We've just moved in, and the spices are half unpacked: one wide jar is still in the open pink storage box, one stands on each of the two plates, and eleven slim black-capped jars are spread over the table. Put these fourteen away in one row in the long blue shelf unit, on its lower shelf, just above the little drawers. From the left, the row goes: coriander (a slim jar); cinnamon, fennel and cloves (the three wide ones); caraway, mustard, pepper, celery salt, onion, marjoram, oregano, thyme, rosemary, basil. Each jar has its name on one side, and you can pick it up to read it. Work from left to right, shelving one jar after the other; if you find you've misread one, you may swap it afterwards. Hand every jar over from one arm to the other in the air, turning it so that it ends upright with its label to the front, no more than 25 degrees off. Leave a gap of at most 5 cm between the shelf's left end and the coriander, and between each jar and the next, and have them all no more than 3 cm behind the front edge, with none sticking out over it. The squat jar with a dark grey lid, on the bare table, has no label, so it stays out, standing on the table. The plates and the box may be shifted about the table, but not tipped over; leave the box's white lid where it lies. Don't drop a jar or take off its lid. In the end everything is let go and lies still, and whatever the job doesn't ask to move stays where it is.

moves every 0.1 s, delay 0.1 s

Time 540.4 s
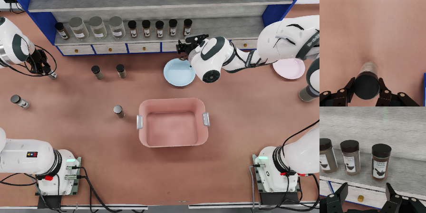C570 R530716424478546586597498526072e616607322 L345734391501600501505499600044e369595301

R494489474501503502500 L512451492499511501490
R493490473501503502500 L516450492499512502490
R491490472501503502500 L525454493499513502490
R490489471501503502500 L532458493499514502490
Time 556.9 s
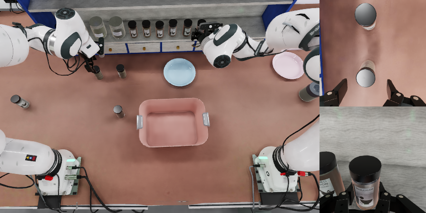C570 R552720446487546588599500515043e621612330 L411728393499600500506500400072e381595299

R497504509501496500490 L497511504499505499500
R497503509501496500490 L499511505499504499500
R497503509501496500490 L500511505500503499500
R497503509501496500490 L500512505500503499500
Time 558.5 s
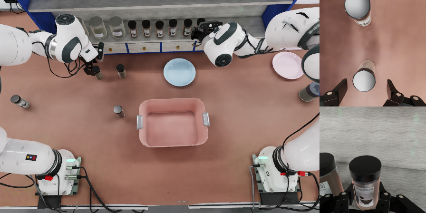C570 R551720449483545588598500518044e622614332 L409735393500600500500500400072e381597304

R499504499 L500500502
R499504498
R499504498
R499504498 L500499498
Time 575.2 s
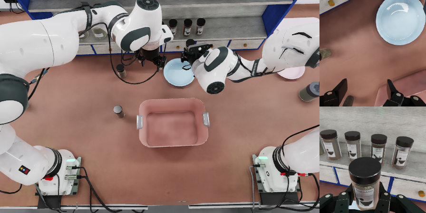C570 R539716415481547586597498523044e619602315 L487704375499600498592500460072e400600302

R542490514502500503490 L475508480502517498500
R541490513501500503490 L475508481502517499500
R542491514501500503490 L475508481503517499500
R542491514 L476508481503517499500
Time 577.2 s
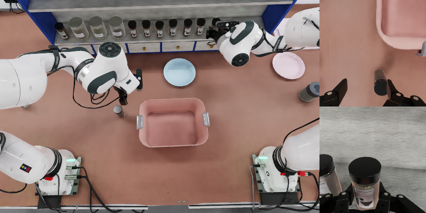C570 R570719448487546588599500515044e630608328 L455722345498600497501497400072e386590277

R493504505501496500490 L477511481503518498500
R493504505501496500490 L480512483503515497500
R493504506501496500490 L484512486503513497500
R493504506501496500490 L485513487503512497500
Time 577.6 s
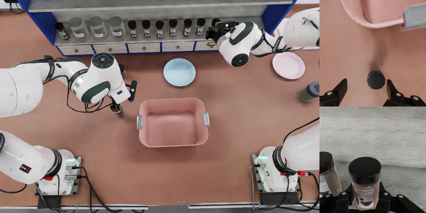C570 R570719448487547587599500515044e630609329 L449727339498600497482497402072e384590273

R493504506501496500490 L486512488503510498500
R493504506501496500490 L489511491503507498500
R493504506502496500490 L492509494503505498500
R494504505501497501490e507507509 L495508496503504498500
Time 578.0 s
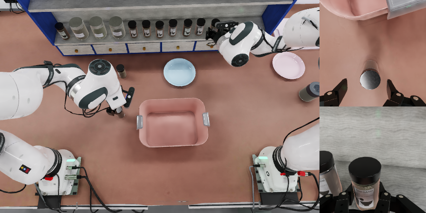C570 R570720449486546588599499517044e630609329 L446732337498600497474497403072e384590273

R495505503e507506508 L496508497503503498500
R496505503 L497509498503502498500
R497506503 L497511498503502498500
R496506503 L497510498502502498500
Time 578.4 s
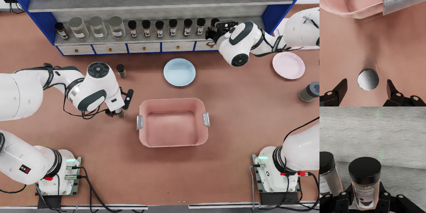C570 R569720449485546588599500517044e631610330 L446733336498600498473498404072e384590273

R496506503 L498509498502502499500
R497506502 L499506499
R497506502 L499505500
R497506502 L499504500502502499500
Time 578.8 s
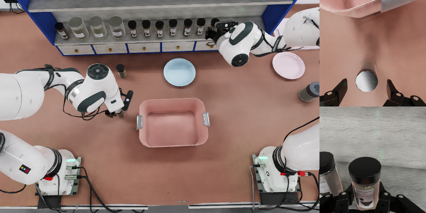C570 R569720449485546588599500517044e632610330 L445735336498600498472498404072e384590274

R497506502 L499503500502502499500
R498506501 L499503500
R498506500 L498502500
R499506500 L498501501
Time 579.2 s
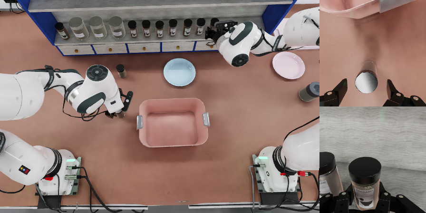C570 R569720450484545588598499518044e632610331 L446735335500600499471499404072e384590274

R499506499
R499506499
R499506499
R499506499
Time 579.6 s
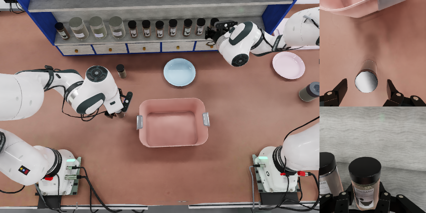C570 R569720450484545588598499518044e632610331 L445735336499600500470500405072e384590274

R499506499
R500506499499500501520 L500506501
R500506499499500501520 L500512502
R501505499499500501520 L499516502
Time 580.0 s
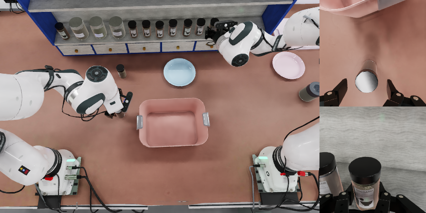C570 R569720450484545588598499519047e632611331 L445736336499600500469500405072e385590275

R501503499499500501515 L499518502
R502496498 L499516502500498500500
R503488497 L499513502
R503483493 L498508502
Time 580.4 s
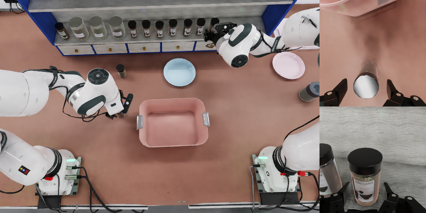C570 R569724449484546587598500518063e632612332 L445741336500600500469500405072e386590279

R504481489 L498504502
R504479484 L497501503
R506478480 L497500503500497500500
R508477475 L497500503500497500500
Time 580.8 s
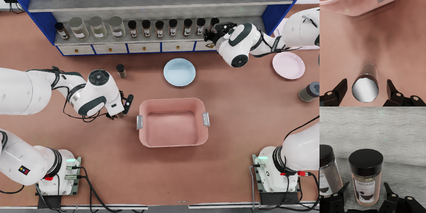C570 R568723449483546587598500519063e633611332 L445742336500600500469500405072e387591280

R510476472 L497500503
R511476469 L498500502
R512476468e503473466
R512476468e503474466 L500500500500499500460
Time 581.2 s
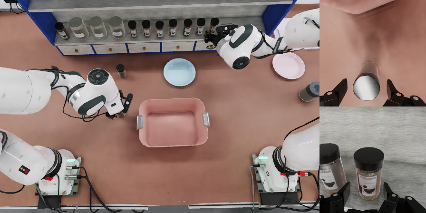C570 R569721444483547587598500520063e633609329 L444742337500600500471500404072e387591280

R513477470 L501500499500500500460
R512478469 L501500499500500500460
R509478466503501499500 L501500499500500500460
R500477462 L501492499500496500460
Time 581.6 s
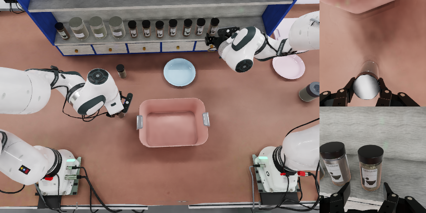C570 R569720438482548586598501521063e634605325 L445742337500600500471500404045e387591280

R493476459503501500500 L501484499500492500460
R484477460502501500509 L500470500500484500460
R477479462502501500509 L500456501500479500490
R472482465502501500509 L501447502500475500490
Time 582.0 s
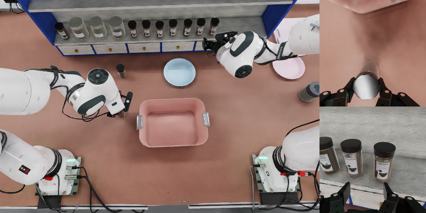C570 R563718431479548585597501524067e632603321 L445740337499600500480500402045e386590278

R470484467502501499500 L503443503500473499490
R470486468502501498500 L504446504500473499490
R470486469502501497500 L505451505499472499490
R470487470501500497500 L506457507499472498490
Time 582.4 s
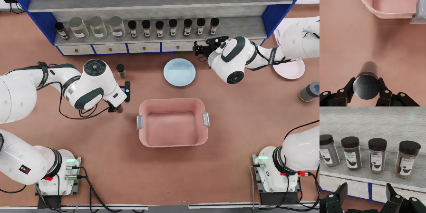C570 R549717422475547585596503527072e628602319 L444725339498600502511502401045e381590268

R470488470501500497500e489493485 L508462508498472498490
R470489472501500497500 L510466510498472498490
R470491473501500497500 L511469512497473498490
R469496473500500497500 L513472514497473498490
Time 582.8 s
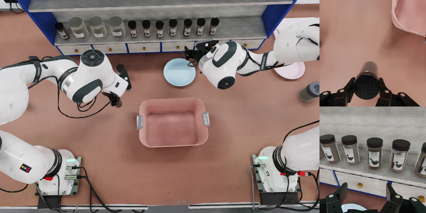C570 R536714414472547584595503531072e625602318 L445717344498600503539504408045e379590264

R468499473500500497500 L514474515497473498490
R465499475500500497500 L515478517497473498490
R463499476500500497500 L517482519496473498490
R461498478499499497500 L518487522496473498490
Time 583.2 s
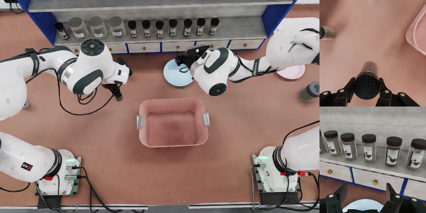C570 R525714406470547583594502533072e622603318 L447711350498600504563504423045e381590266

R461499479499499497500 L519491524496473498490
R461499479499499497500 L519493527496473498490
R461499479499500497500 L519494528496473499490
R460499478499500497500 L518494529496474500490
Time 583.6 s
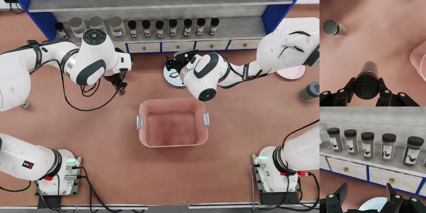C570 R512713400467547582593502537072e618605320 L450709357500600503583502445045e383590271

R459499478499499497500 L517493530496474500490
R459499478499499497500 L517493530497474500490
R460500478499499497500 L517493531497474500490
R460500478499499497500 L516493530497474501490
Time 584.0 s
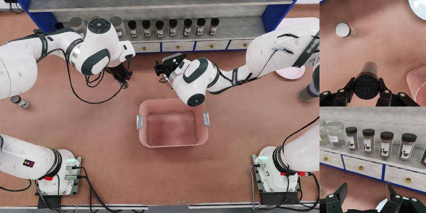C570 R499713393464547580592502540072e613609323 L454709366500600503596500471045e386591279

R459500477499499497500 L516493530497474501490
R459500477498499497500 L516493530497474500490
R460499478498499497500 L517494531497474500490
R462499479499499497500 L516494531497474500490
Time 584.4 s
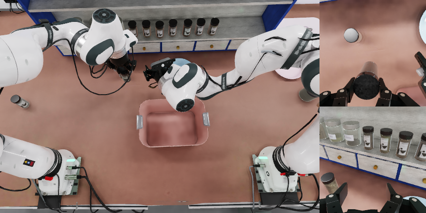C570 R486713386461548579590502543072e607613325 L457707374500600503600500499045e387592287

R466499481499500497500 L514494530497476501490
R477499486499500497500 L511495523497482501490
R481499487499501497500 L510495522497484501490
R485498489499501497500 L509495521497484501490
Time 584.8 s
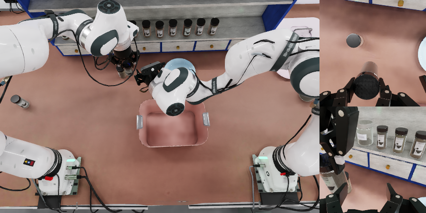C570 R477714382460548578589502545072e603617326 L460707381501600502598499521045e389594294

R486497489499501497500 L508495520497485501490
R490497490499501497500 L506495516498489501490
R492497491499501497500 L506496513498491501490
R494497491500501497500 L506496511498492501490
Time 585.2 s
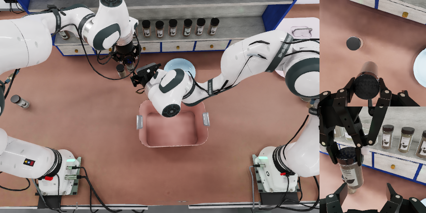C570 R473714380459549577589502546072e601619327 L461706386501600501594498535045e390596298

R494496491500501497500 L506496511498492501490
R494496491500501497500 L506496511498492502490
R494496491500501497500 L506496511498492502490
R494496491500501497500 L506496511498493502490
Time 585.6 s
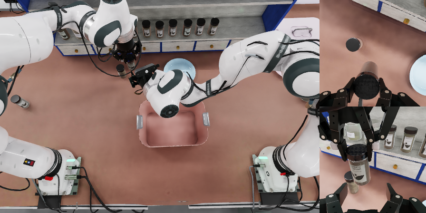C570 R471714379459549577589502546072e600620327 L462706388501600501590498544045e390596300

R496496492500501497500 L505497508498495502490
R498496493500502497500 L505497505498498502490
R500496494500502497500 L504498503
R500496494500502497500 L504497501
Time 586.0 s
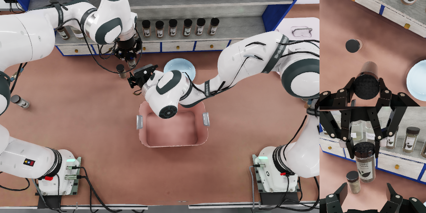C570 R470714379458549577589502546072e599621327 L463706390501600501588499548045e391597302

R501496494499502497500 L503497501
R501496494499501497500 L503497500
R500495494 L503497501
R501495496 L503499501
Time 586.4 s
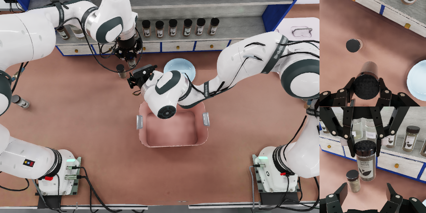C570 R470714378460550577589501546072e598621327 L463705390500600500588500548045e391598302

R503495499 L502500501
R504495500
R504496502
R504496501
